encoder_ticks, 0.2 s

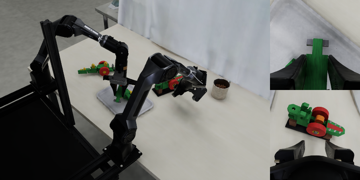R joints -27 119 -74 55 52 41, 435 -245 77, 29 60 -75, 95 -8 31, 46. L joints -53 123 -89 -17 64 104, 197 -59 65, -24 -11 -96, -52 85 3, 33. Camera -424 -796 967, 52 52 -68, 71 -70 0
1740,3407,1212,2671,2641,2513,46,1444,3447,1039,1853,2779,3229,33

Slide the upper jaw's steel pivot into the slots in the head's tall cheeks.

1803,3361,1215,2464,2440,2476,46,1531,3402,1081,1734,2791,3047,0
